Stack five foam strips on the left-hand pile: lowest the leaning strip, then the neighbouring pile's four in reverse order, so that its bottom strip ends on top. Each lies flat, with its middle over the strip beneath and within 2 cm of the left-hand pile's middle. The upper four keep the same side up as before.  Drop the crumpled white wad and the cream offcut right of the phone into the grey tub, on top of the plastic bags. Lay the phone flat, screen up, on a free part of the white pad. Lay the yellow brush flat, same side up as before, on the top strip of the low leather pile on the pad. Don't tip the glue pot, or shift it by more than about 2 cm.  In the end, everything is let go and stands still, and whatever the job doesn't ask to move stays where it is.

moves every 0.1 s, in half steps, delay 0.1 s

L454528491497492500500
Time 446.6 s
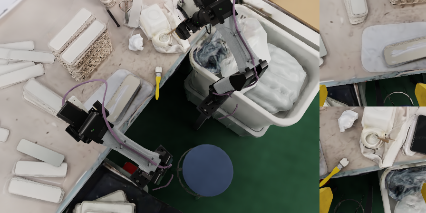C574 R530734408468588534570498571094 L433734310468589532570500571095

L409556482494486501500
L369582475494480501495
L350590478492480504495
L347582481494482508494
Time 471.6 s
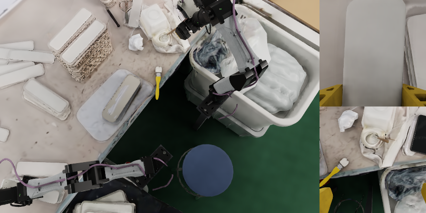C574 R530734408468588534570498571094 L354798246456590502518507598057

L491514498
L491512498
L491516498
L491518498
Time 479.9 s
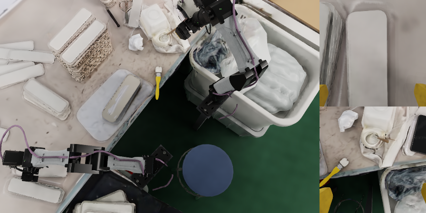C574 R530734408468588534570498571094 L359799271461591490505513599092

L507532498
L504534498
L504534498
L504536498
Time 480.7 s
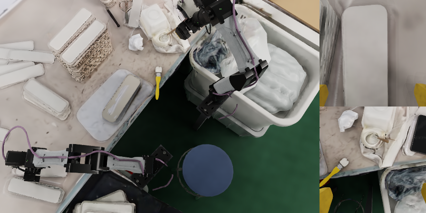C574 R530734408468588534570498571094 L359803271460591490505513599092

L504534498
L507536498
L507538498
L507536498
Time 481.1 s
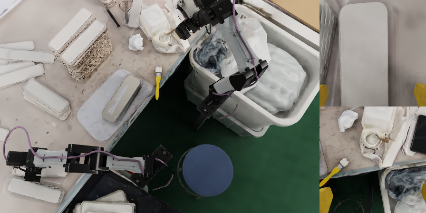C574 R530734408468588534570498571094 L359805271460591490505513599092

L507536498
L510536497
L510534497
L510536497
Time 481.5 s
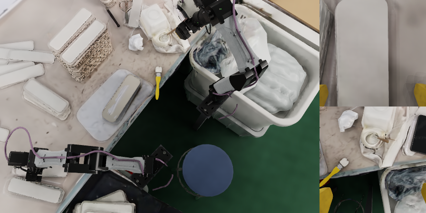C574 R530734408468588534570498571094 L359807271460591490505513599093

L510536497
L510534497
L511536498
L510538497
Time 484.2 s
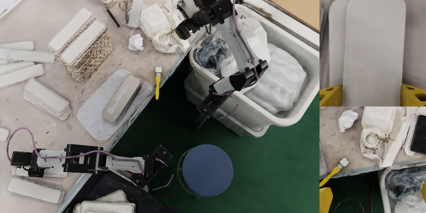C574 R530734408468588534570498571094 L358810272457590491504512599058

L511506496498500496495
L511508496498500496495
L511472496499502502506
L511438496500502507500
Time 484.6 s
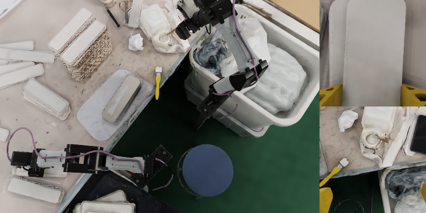C574 R530734408468588534570498571094 L358810272457590491504512599058

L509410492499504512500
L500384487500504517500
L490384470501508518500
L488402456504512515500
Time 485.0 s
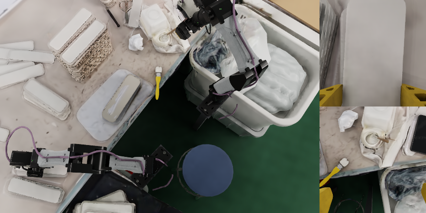C574 R530734408468588534570498571094 L360802271454589491504512599058

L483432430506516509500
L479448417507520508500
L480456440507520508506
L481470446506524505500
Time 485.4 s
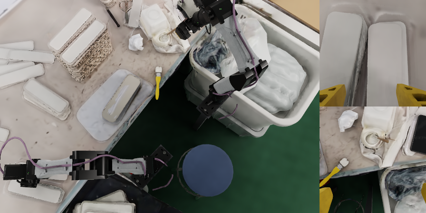C574 R530734408468588534570498571094 L358794261452587494505510599054

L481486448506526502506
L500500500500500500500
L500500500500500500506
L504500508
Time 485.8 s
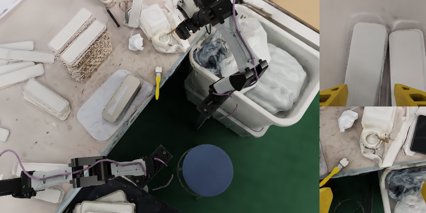C574 R530734408468588534570498571094 L356791251450586497509509599049

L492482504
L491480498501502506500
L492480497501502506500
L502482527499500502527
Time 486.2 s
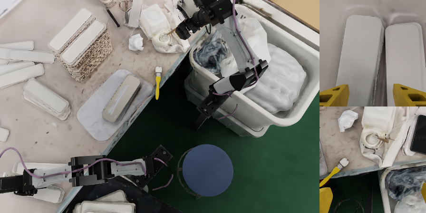C574 R530734408468588534570498571094 L357793253451587497509509599047

L516484559498500496527
L525492576496500492534
L532496584497500490520
L529504559499498492512
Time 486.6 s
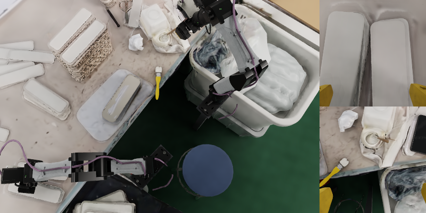C574 R530734408468588534570498571094 L359795262455589496511510599087

L520506530499494494500
L511496508498494499500
L505490496499494502500
L505488494
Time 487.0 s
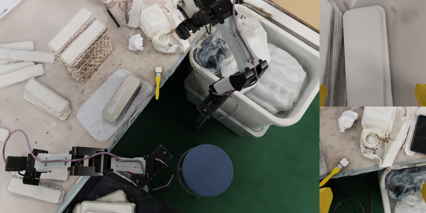C574 R530734408468588534570498571094 L362798269459591495511510599094

L502486494
L501486496
L501484496
L501484496
L501484496
L501484496
L501484496
L500484497
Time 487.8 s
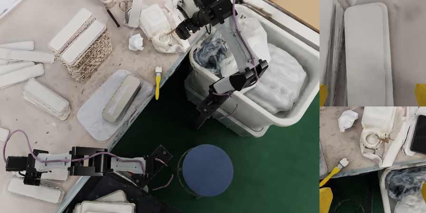C574 R530734408468588534570498571094 L362799268460591494510511599094

L497482500
L497482500
L497486500
L497490500
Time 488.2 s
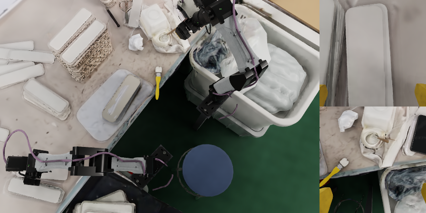C574 R530734408468588534570498571094 L362798268459591494510511599094

L499494502
L499494502
L499494502
L498494499
L498494499
L498494499
L499494502
L499494502
L499494502
L500496500
L500496500
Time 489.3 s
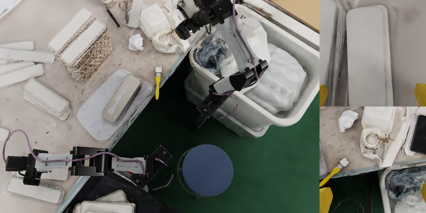C574 R530734408468588534570498571094 L362797268459591494510511599094

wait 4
L499504502
L497510500
L497514500
L496516499499498502500
L496520499
L494520498
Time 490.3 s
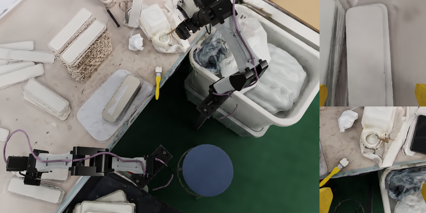C574 R530734408468588534570498571094 L363798268459591494510511599094

L494522498
L492526497
L494526498
L494530498
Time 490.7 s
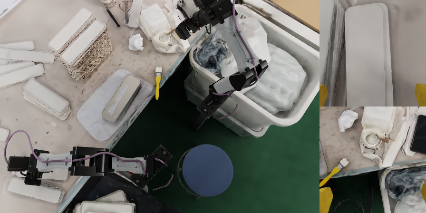C574 R530734408468588534570498571094 L362799268458591494509511599094

L494534498
L497536498
L497540498
L498544499
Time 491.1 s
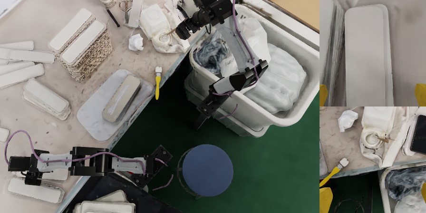C574 R530734408468588534570498571094 L362799268457590494509511599094

L497544498
L500548497499498494500
L500552497499498494500
L501554498499498494500
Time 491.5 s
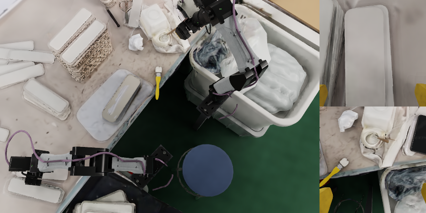C574 R530734408468588534570498571094 L361800268455589494509511599094

L504558498499498492500
L504560498499498492500
L502558497499498492500
L504560498499498492500
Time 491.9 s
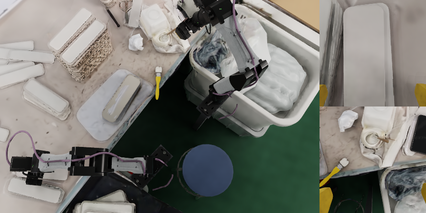C574 R530734408468588534570498571094 L362801268455589494508511599094

L505562496499500492500
L507560498498500493500
L507560498498500493500
L506560499498500493500
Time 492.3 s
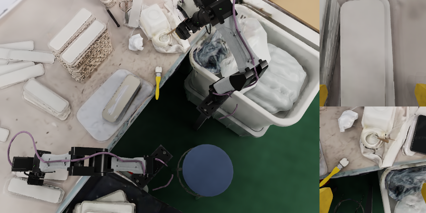C574 R530734408468588534570498571094 L362804268456589494508511599094

L502556497498500493500
L504558498498500493500
L507562498499500492500
L507560498499500492500
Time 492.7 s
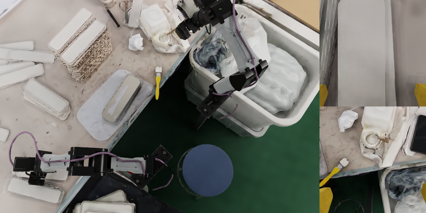C574 R530734408468588534570498571094 L362806268455589494508511599094

L507560498499500492500
L507560498499500494500
L507558498499500494500
L507558500499500492500
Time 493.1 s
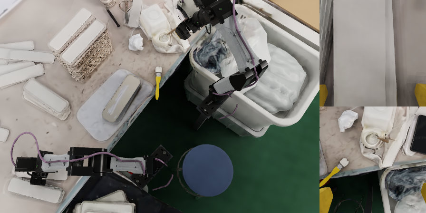C574 R530734408468588534570498571094 L363808268455589494508511599094

L506558499499500492500
L506558499499500492500
L507554498499500492500
L500500500500500500500
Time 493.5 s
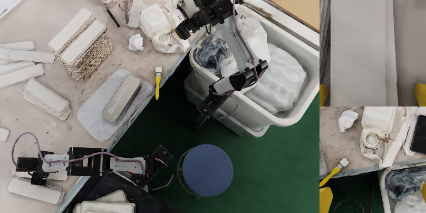C574 R530734408468588534570498571094 L363809268455589494508511599094

L500500500
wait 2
L505506506
L508510513
L508510519
L508510523
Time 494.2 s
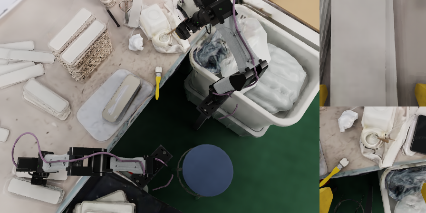C574 R530734408468588534570498571094 L363809268455589494507510599094

L506512522
L505512516
L506512509498500499495
L506512505498500499495
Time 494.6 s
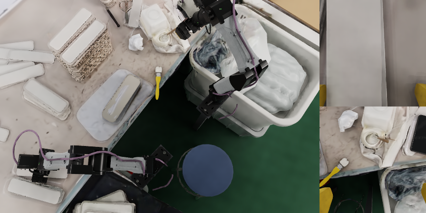C574 R530734408468588534570498571094 L363809271454589494508510599094

L505512504498500499492
L503512502497500498492
L503510502497500498492
L503510502497500498492
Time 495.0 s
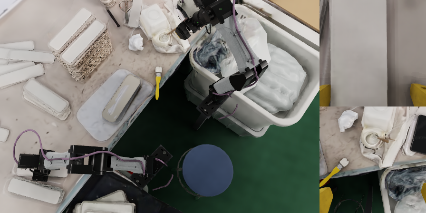C574 R530734408468588534570498571094 L363810271454589494507510599082

L505510504498502499492
L504510505498502499492
L504510505498502499492
L502510504498502499492
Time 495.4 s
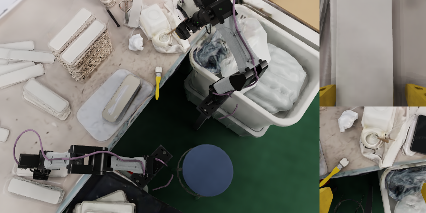C574 R530734408468588534570498571094 L364810271454589494507511599072

L502510504498502499492
L502510504498502499492
L502510504498502499492
L502508504498502499492
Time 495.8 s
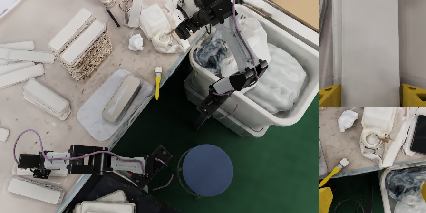C574 R530734408468588534570498571094 L364810271454589494507511599059

L502508504498502499492
L502508504500502497492
L502508504500502497495
L502508504500502497495
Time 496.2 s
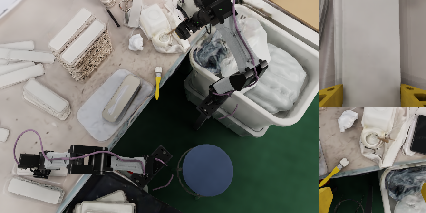C574 R530734408468588534570498571094 L364810271454588493507511599056

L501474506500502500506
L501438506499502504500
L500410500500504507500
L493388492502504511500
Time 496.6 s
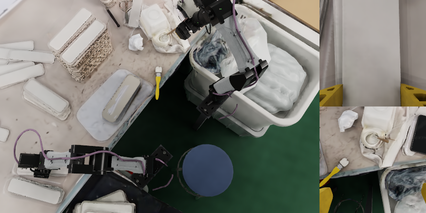C574 R530734408468588534570498571094 L364809271455589493507511599056

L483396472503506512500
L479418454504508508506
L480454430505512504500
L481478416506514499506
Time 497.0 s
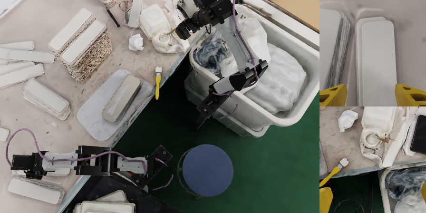C574 R530734408468588534570498571094 L362794269449586495508510599051

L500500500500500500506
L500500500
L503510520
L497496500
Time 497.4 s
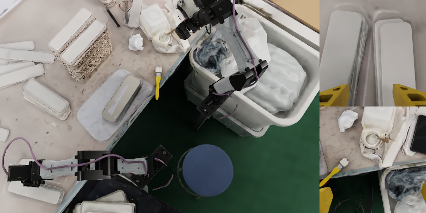C574 R530734408468588534570498571094 L362791262449586496509510599046

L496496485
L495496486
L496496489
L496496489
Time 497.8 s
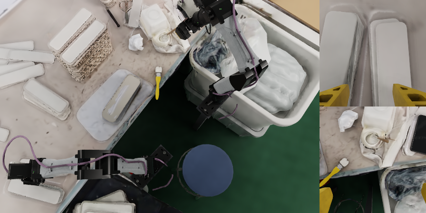C574 R530734408468588534570498571094 L362791263449586496509510599046

L496496489
L495506514508496493526
L495516536512494484526
L495528544513492480523
L498548546512494477509
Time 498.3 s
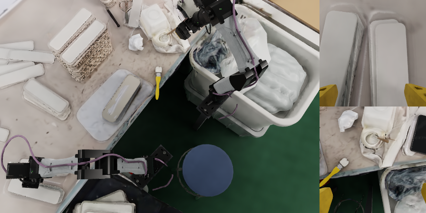C574 R530734408468588534570498571094 L361790264450587497507508599074

L512572534511496476505
L514580518507496478500
L508560506504496485500
L505542504503496490500
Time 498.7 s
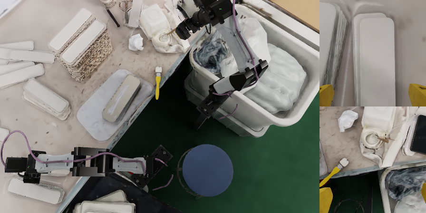C574 R530734408468588534570498571094 L362795269457590499507504600080

L502532504503498492500
L502528504502498494500
L503528502502498494500
L502528504502500494500
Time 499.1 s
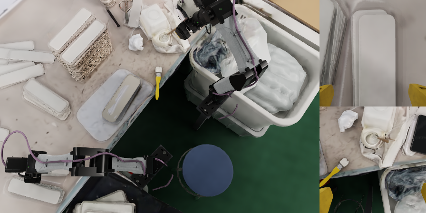C574 R530734408468588534570498571094 L362796269458591499506504600080

L503528502502500494500
L503528502502500494500
L503528502502500494500
L503528502502500494500
L503528502502500494500
L503528502502500494500
L500524503502500494500
L500514503
hold
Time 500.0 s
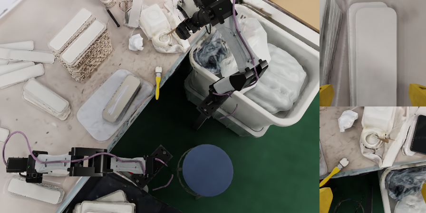C574 R530734408468588534570498571094 L362800270460592499506503600080

L497494500
L497492500
L497492500
L497492500
L497492500
L497492500
L497492500
L497492500
L496492499
L496494499
L497496500
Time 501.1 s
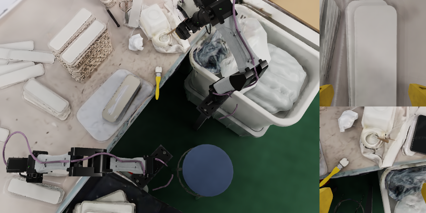C574 R530734408468588534570498571094 L362800270461592500506503600080

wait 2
L500504503
L502508507
L503510510
L503516512
L504520511497500500500
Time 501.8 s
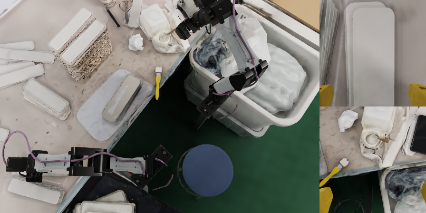C574 R530734408468588534570498571094 L362800270461592500506502600080

L505522506
L505526504
L504528501
L504526498
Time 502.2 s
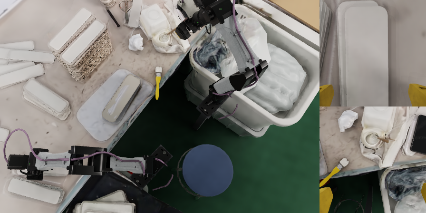C574 R530734408468588534570498571094 L362801273460592501507502600080

L504530498
L504532498
L504538498
L507544498
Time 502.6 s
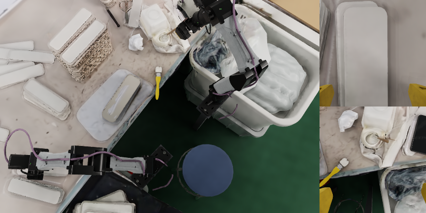C574 R530734408468588534570498571094 L362802273459591501506502600080

L508544496
L508542496
L508540496
L506538495
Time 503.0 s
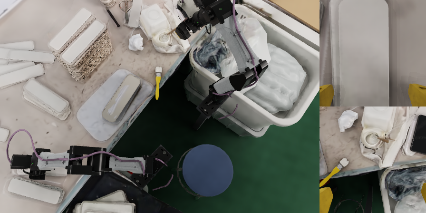C574 R530734408468588534570498571094 L363806273460592501506502600080

L508540496
L508540496
L508534496
L508534496
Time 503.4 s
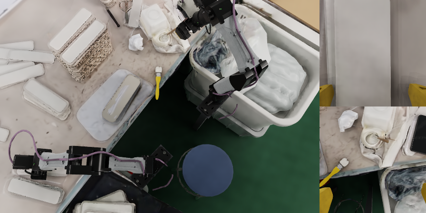C574 R530734408468588534570498571094 L363808273460592501506502600080

L508534496
L511538496
L514542495
L500500500500500500500
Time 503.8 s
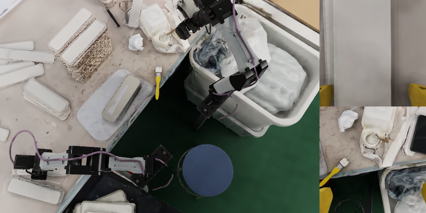C574 R530734408468588534570498571094 L362809273458591500506503600080

L500500500500500500500
hold
hold
hold
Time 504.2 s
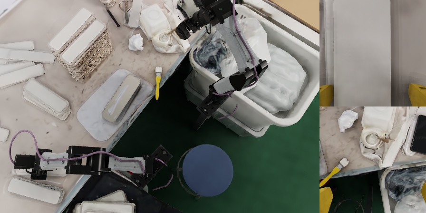C574 R530734408468588534570498571094 L362809273458591500506503600080

L506506499
L510512500
L513516500
L513516500498500499495
L513516500498500499495
L514516501500500497495
L516514502501500496495
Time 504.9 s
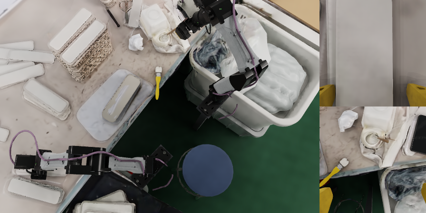C574 R530734408468588534570498571094 L362809273456590499506504600076

L518514503501500496495
L518514503501502496495
L518514503501502496495
L518514503501502496495
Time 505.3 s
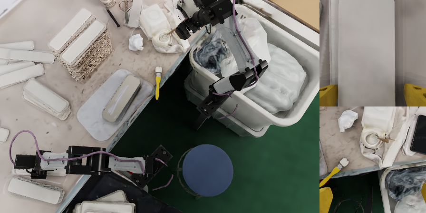C574 R530734408468588534570498571094 L361809272456590499505504600069

L519514504502502494495
L519516504502502494495
L519516504502502494495
L519516504502502494495
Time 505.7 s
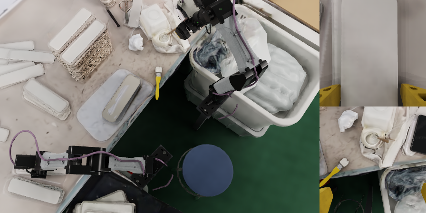C574 R530734408468588534570498571094 L361809272455590499505504600062

L519516504502502494495
L519516504502502494495
L519514504502502494495
L519514504500502493495
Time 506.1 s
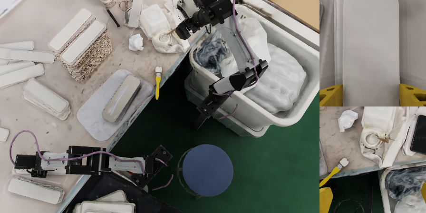C574 R530734408468588534570498571094 L361809272455589498505504600057

L519514504502502491495
L519514504500502493495
L518512503500502493508
L519512504500502493500
